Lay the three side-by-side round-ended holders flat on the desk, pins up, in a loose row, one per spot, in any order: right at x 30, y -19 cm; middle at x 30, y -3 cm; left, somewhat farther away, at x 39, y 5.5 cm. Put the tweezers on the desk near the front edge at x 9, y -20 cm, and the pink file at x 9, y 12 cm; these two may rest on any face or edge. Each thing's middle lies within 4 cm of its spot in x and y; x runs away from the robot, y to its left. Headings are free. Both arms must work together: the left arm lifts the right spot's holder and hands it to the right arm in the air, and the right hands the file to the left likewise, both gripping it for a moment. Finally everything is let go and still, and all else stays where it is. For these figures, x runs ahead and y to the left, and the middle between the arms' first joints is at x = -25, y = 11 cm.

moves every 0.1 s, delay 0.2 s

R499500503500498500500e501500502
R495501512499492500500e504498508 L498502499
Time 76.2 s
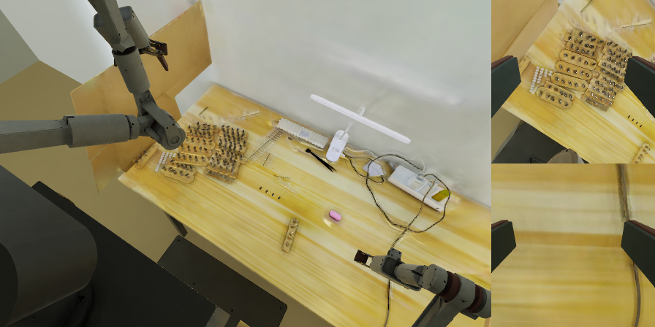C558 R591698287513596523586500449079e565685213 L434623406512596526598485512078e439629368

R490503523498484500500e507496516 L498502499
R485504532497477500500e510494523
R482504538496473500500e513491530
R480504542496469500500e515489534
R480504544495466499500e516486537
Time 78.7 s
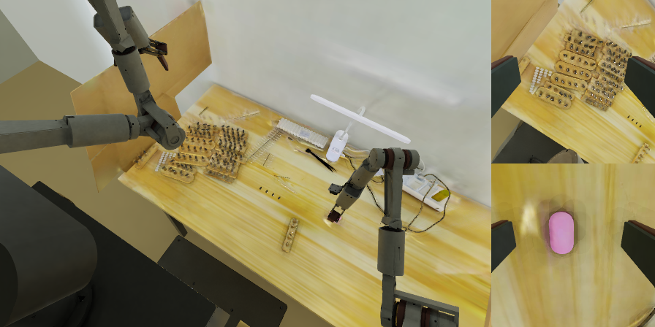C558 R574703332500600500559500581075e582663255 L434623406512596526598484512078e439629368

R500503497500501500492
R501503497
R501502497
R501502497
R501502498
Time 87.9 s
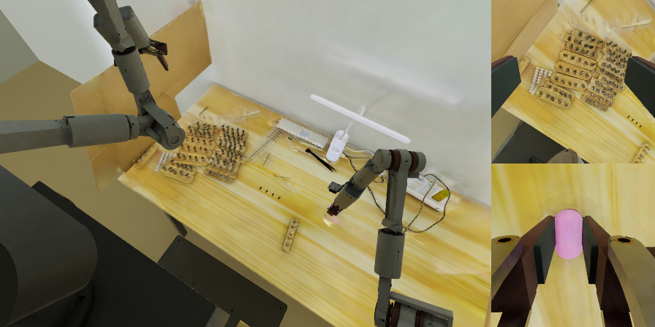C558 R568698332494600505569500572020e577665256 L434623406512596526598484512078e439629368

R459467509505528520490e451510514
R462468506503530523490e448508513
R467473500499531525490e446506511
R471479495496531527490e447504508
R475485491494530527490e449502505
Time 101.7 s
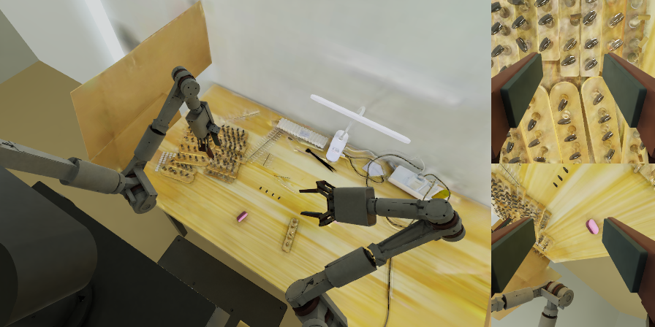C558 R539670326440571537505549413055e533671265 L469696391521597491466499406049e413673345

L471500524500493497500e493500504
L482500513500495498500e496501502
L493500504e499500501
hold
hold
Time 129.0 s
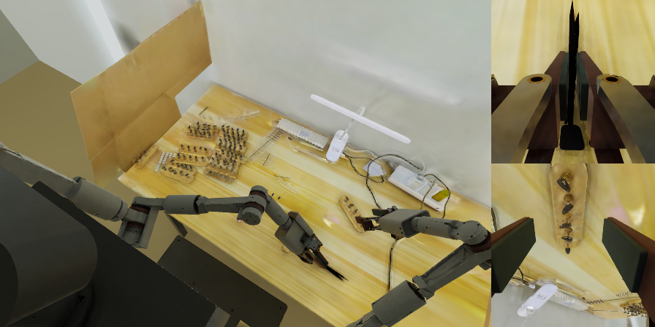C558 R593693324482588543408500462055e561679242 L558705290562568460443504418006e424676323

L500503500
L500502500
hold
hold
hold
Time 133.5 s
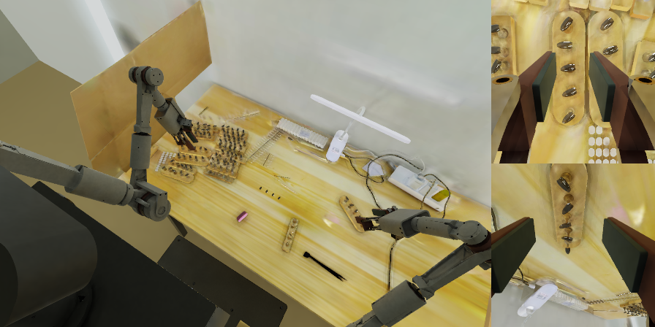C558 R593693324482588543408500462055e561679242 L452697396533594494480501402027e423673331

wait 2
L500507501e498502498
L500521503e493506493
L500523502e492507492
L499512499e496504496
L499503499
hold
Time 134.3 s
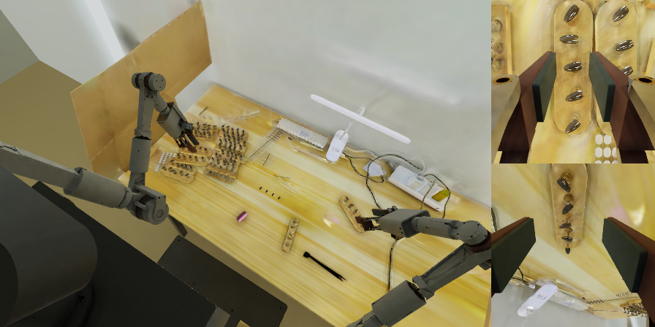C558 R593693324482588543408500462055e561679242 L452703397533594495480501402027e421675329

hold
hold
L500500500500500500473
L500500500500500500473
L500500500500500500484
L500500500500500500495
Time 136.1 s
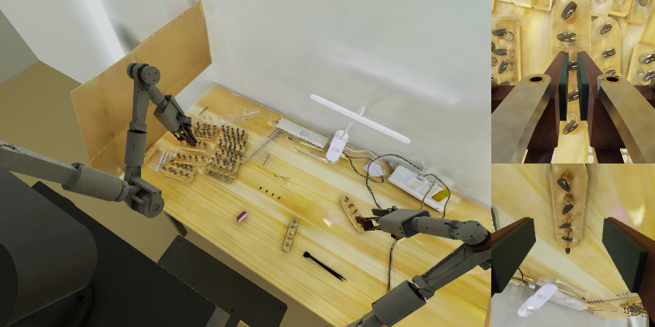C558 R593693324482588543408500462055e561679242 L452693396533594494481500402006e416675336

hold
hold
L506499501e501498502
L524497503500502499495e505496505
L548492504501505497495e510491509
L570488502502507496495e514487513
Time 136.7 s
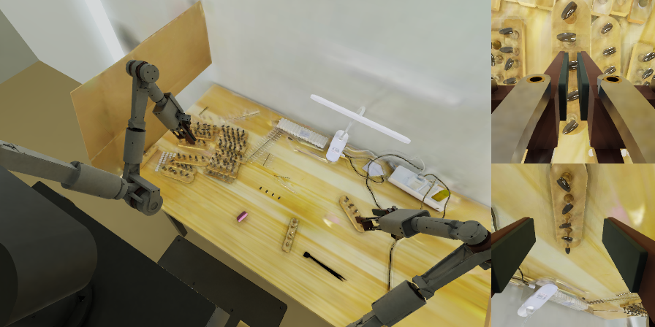C558 R593693324482588543408500462055e561679242 L453692397533594494480501402006e416674339

L586486495501508495495e518483516
L597485485500509496495e521479517
L603485474500509497495e524475518
L602489462500508498495e525473517
L595495453499506499495e525471516
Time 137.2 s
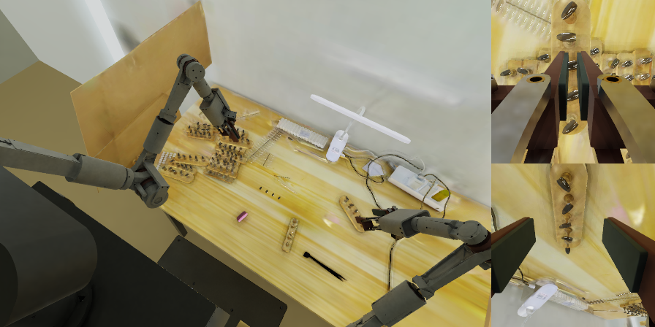C558 R593693324482588543408500462055e561679242 L498685393540591490468504405006e425665346

L584501448499505501495e525468516
L569509450499502503495e524467514
L556517456499499505495e523467511
L543521464500497505495e521467509
L532522475502496505495e518470507
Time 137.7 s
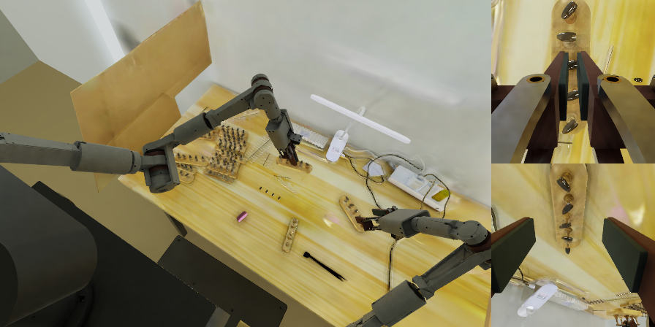C558 R593693324482588543408500462055e561679242 L544686367539591485462501408006e437649354

L522522486502495505495e516473505
L515520495502494504495e512479503
L510514499502495503494e509484502
L505508501502497501495e504491501
L501502501e501498501
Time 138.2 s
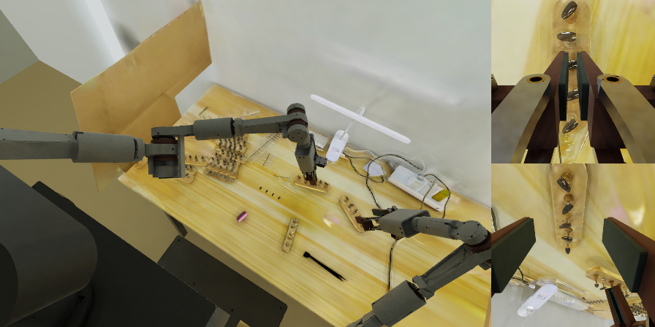C558 R593693324482588543408500462055e561679242 L559697356533594489471499404006e446636357

hold
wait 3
L500502500
L500505500
L500505500
L500504500
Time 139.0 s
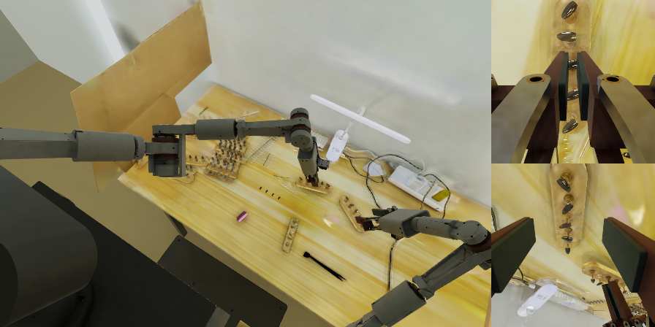C558 R593693324482588543408500462055e561679242 L560698356533594491472500404006e447634357

L500503501
L500503500
L500503500
L500503500
L500503500
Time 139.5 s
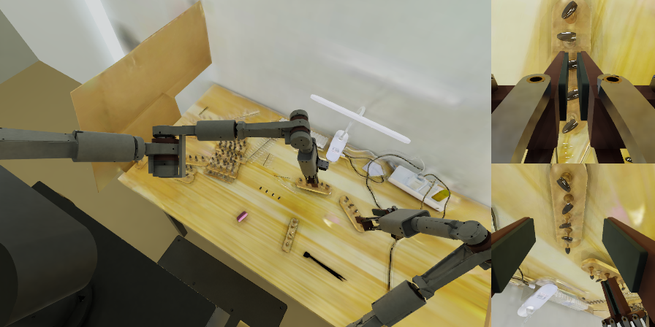C558 R593693324482588543408500462055e561679242 L560700356533594491473500404006e447634357

L500503500
L499503500
L500502500
L500502500
L500502500
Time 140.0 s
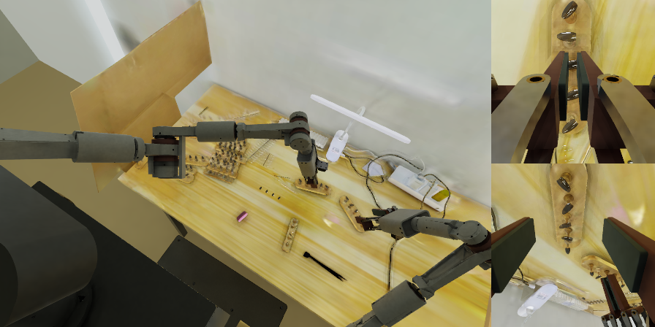C558 R593693324482588543408500462055e561679242 L560702356533594491473500404006e447635357

L500502500
L500502500
L500503500
L500502500
hold
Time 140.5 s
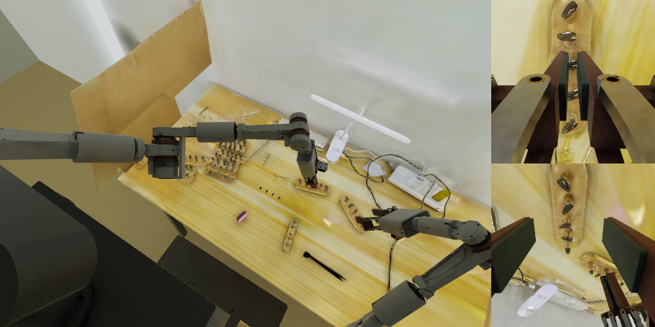C558 R593693324482588543408500462055e561679242 L560703356533594491473500404006e447635357

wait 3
L500500500500500500523
L500500500500500500523
L500501500500500500518
hold
hold
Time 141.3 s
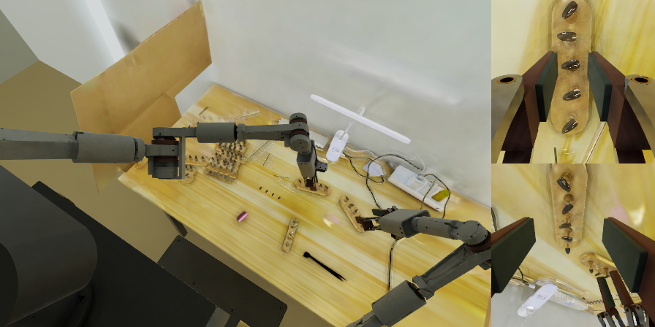C558 R593693324482588543408500462055e561679242 L560703356533594491473500404026e447635357

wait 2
L498494500
L496488501
L496487502
L496487502
L496487502
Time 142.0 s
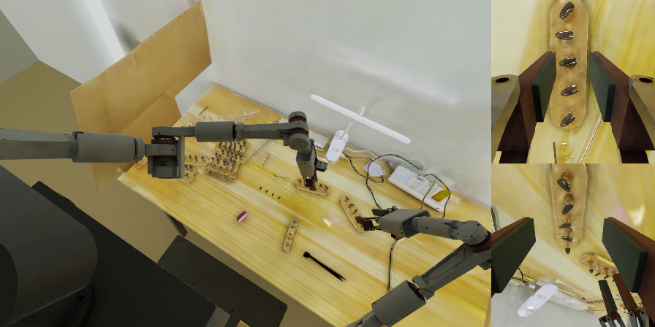C558 R593693324482588543408500462055e561679242 L559701356533594491472500404027e446635357

L496487502
L497491501
L499496500
hold
hold
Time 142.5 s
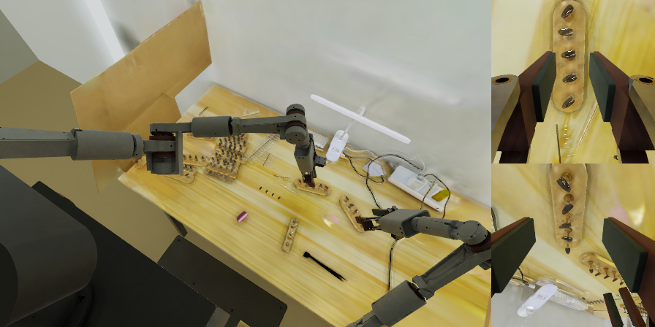C558 R593693324482588543408500462055e561679242 L557695356532594491472501404027e445635360

hold
L499499499e500501499
L496495498499503499500e497507498
L492490497498505498500e494515496
L486485499498506497500e490522493
L480482504498507495500e485529490
L471482513498505494500e481534488
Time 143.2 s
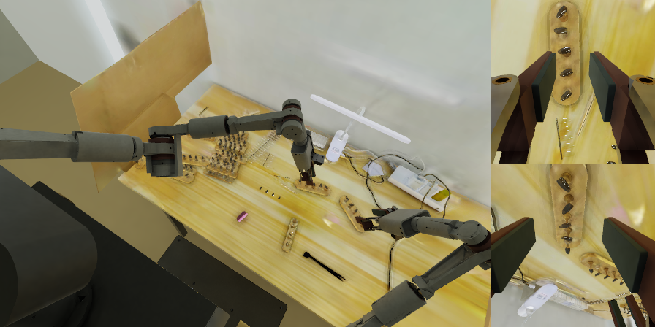C558 R593693324482588543408500462055e561679242 L554691356534593488467500406027e443639358

L460485524499503494500e479537484
L447489533500501495500e477538481
L434496539500498496500e475538478
L421503542501495498500e473537475
L408512540501493500500e472535473
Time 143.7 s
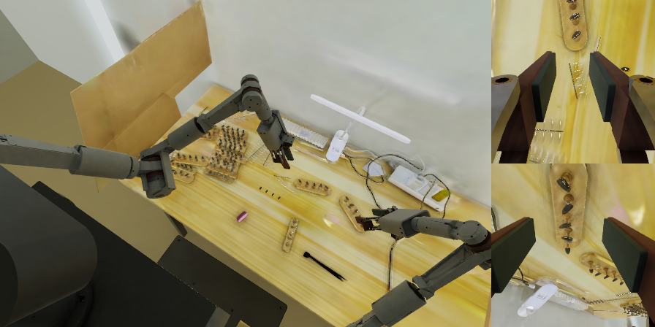C558 R593693324482588543408500462055e561679242 L532682369542590485460504409027e432657350

L401517532500492502500e473531472
L396521521500490505500e474527472
L400521511499490505500e475524472
L408520502498491505500e478519476
L422516495499492505500e482515478
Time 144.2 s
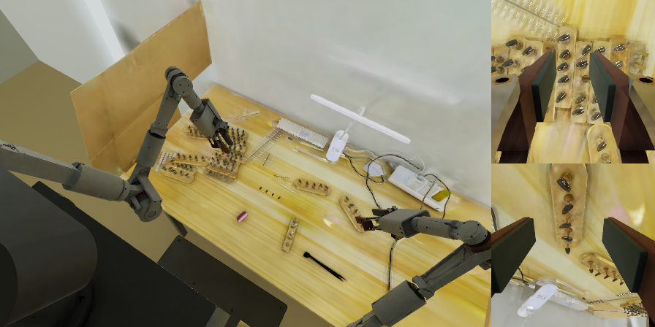C558 R593693324482588543408500462055e561679242 L480690387539592493473504404027e418674337

L443511492499494504500e487510483
L469506494499496502500e492505491
L489503498e497502497
L498501500
hold
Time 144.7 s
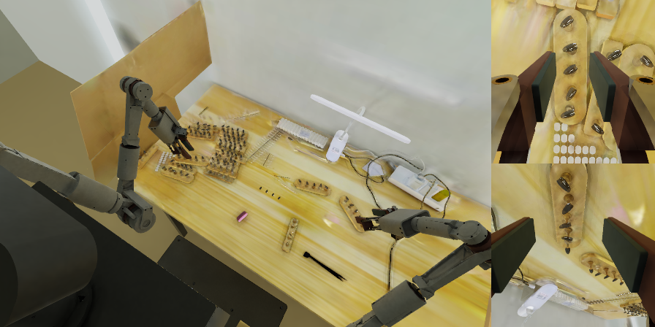C558 R593693324482588543408500462055e561679242 L449696386534594495483501401027e411680328

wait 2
L500507501e497502497
L500521501e490506490
L498524500e488507488
L498513499e494504494
L499503499
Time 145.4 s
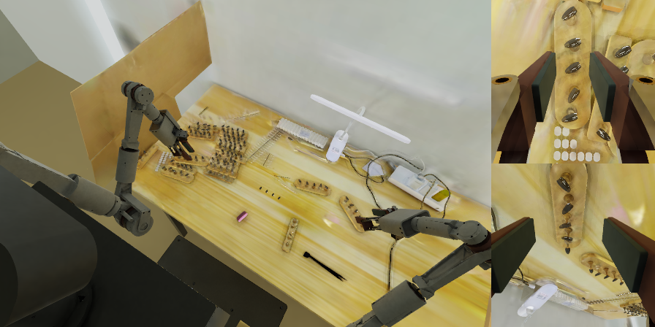C558 R593693324482588543408500462055e561679242 L449701386534594496484501401027e409682326

hold
hold
hold
L500500500500500500473
L500500500500500500473
L500500500500500500484
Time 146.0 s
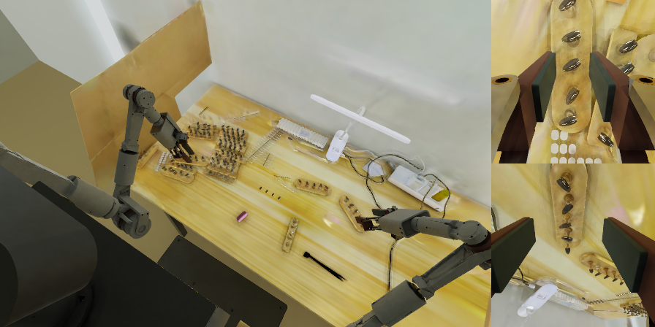C558 R593693324482588543408500462055e561679242 L448703386534594495484501401022e407682325

L500500500500500500495
L500500500500500500495
L500500500500500500495
L500494500
L500488500
L501487500
L501487501e492499514
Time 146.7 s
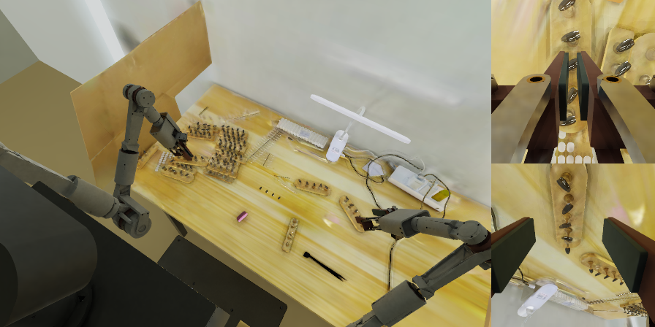C558 R593693324482588543408500462055e561679242 L448702386533594495484500401006e407682325

L501486501e494499514
L499487501
L501486501
L502486500
L502492500
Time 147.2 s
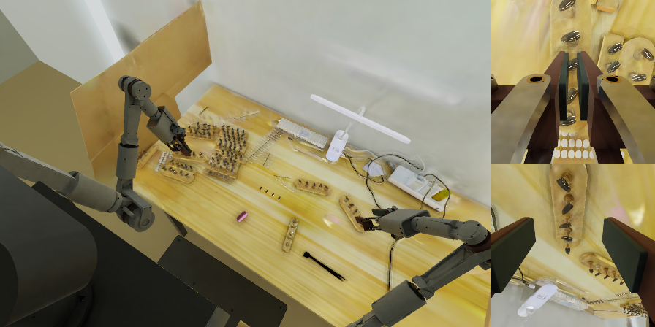C558 R593693324482588543408500462055e561679242 L448695386533594495483501401006e410680329

L502498500
hold
hold
L504500502e501499502
L518499506e504497505
L536497511500501499495e508493510
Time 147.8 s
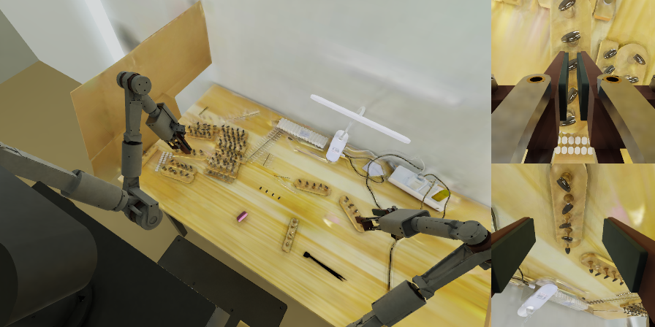C558 R593693324482588543408500462055e561679242 L449692386533594495484501401006e417677329

L553495514501503498495e511490513
L566494514501502497495e514487516
L576494510500502498495e517484518
L583494505500502498495e519480521
L586495500e519478521
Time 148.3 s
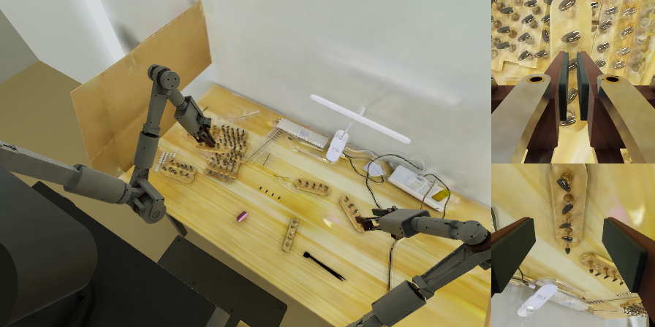C558 R593693324482588543408500462055e561679242 L474691393536593495483502402006e422672335

L585498494500500500495e520476522
L580501489499499501495e520474521
L571506486499498502495e520473519
L564508487500497502495e518473517
L552511489500496502495e516474515
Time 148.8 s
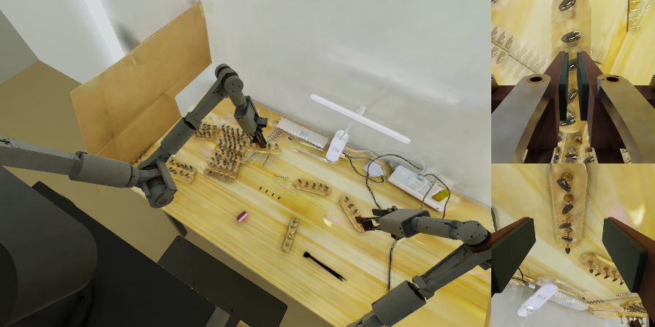C558 R593693324482588543408500462055e561679242 L520690390538592494484500401006e432660346

L542513492501495503495e514476513
L532513495501494503495e512479510
L522511498501495502495e510483508
L514508500501496501495e506487506
L507505501e504492503
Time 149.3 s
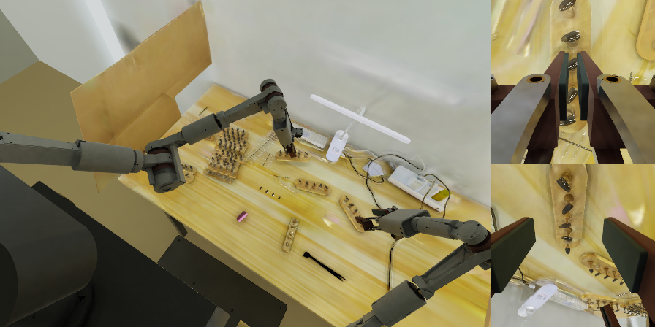C558 R593693324482588543408500462055e561679242 L545697384534594497493500400006e440647353

L502502501e503496501
hold
hold
hold
hold
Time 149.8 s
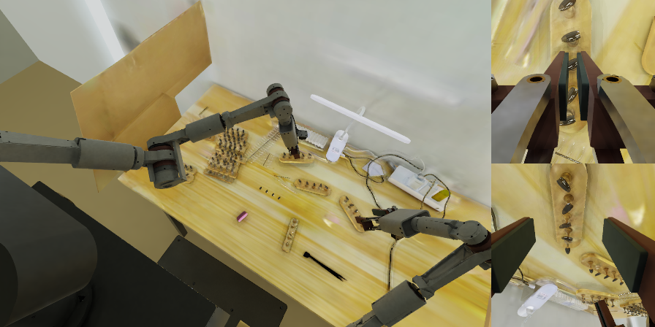C558 R593693324482588543408500462055e561679242 L547698385534594499496500400006e441645355

L500502500
L500504500
L500505500e494495513
L500504500e492493518
L498504502
L499503502
L500503500e496493511
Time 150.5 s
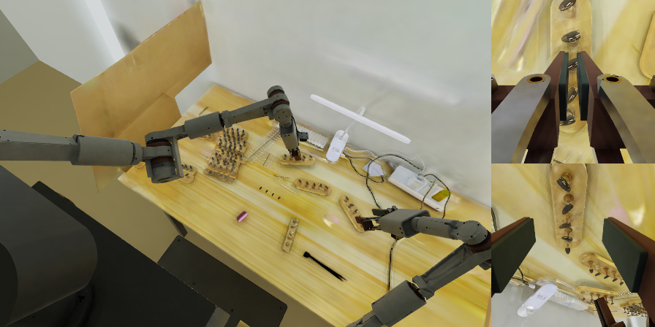C558 R593693324482588543408500462055e561679242 L548700384534594498496500400006e439643358

L500503500e495492514
L498503502
L499502501
L500502500e498493509
L500503500e497491511
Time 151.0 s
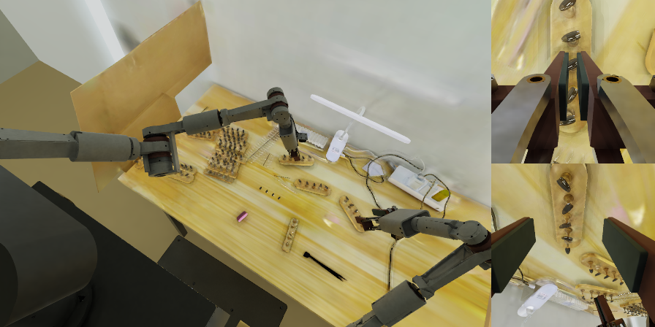C558 R593693324482588543408500462055e561679242 L548701384534594499496500400006e438642362

L499502503
L500502501
L500502500
L500503500e499494506
L500503500e498493507
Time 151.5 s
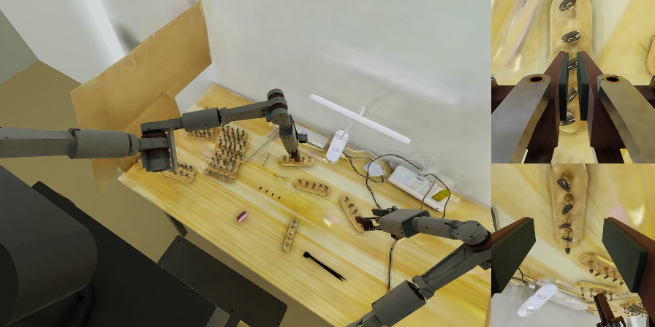C558 R593693324482588543408500462055e561679242 L548703384534594499496500400006e436640365

L499502501
hold
hold
hold
hold
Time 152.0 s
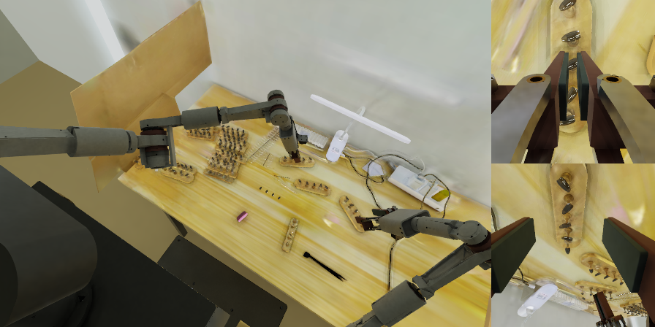C558 R593693324482588543408500462055e561679242 L549703383534594498496500400006e436639367

L499500500500500501535
L500500500500500501535
L501500500500500500527
L500499500500500500508
hold
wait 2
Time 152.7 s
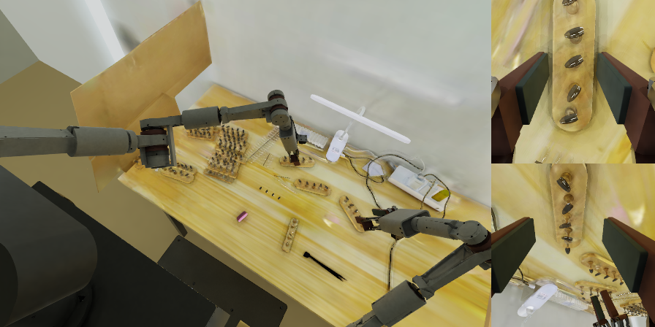C558 R593693324482588543408500462055e561679242 L548704384533594499496500400039e436638367

L498494500
L495489500
L495487501
L495487501
L495487501
L496490500
L496490500
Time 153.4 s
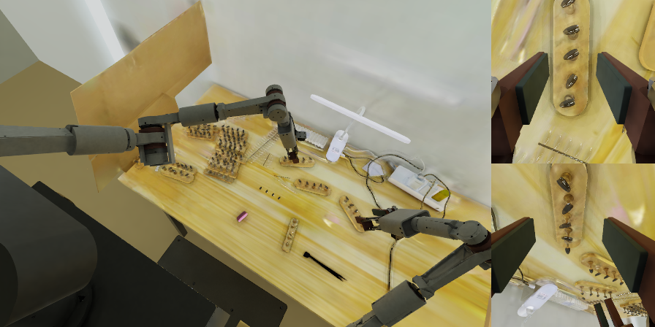C558 R593693324482588543408500462055e561679242 L546698384533594499496500400039e435638368

L495488500
L495487501
L496487501
L495487501
L496489500
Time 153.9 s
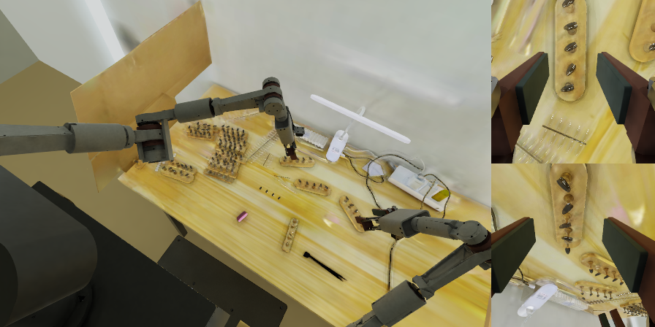C558 R593693324482588543408500462055e561679242 L543692384533594499495500400039e433637370

L499495501
Le498497504
Le497497504
hold
hold
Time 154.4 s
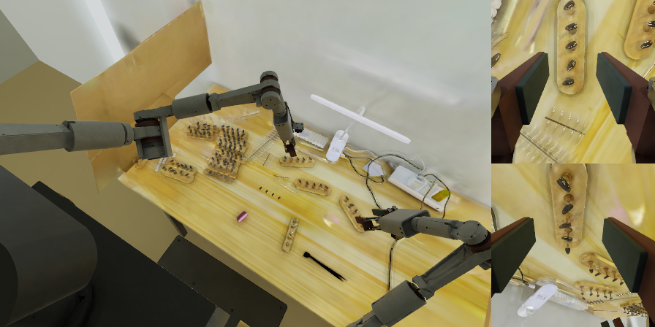C558 R593693324482588543408500462055e561679242 L542688384533594498496500400039e432636372

hold
hold
hold
hold
hold
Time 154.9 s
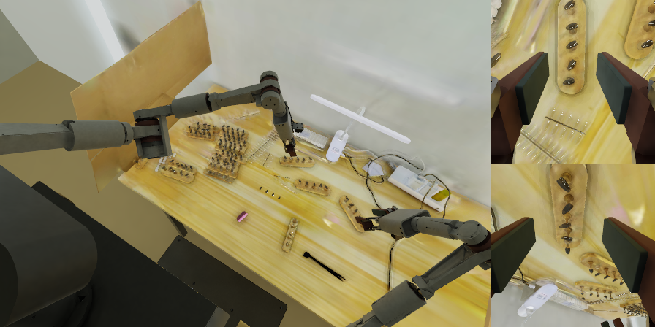C558 R593693324482588543408500462055e561679242 L542688384533594498496500400039e432636373

hold
hold
hold
hold
hold
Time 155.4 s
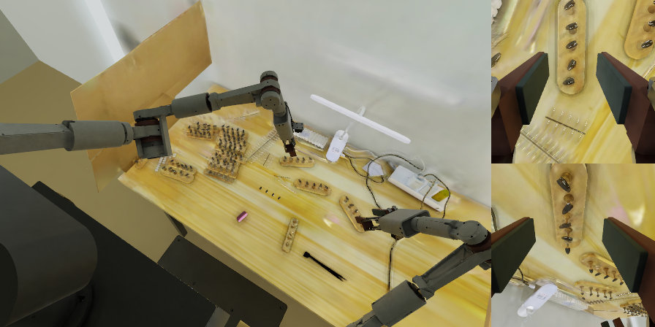C558 R593693324482588543408500462055e561679242 L542688384533594498496500400039e432636373

hold
hold
hold
hold
hold
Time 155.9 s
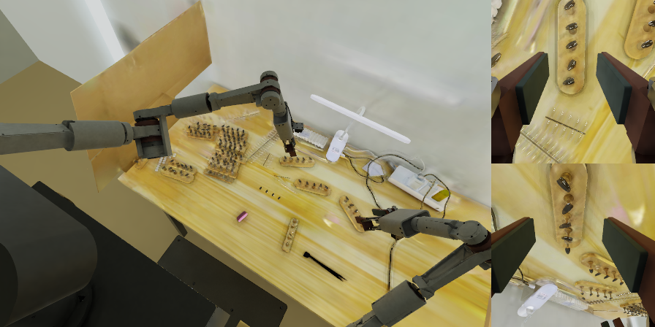C558 R593693324482588543408500462055e561679242 L542688384533594498496500400039e432636373

done
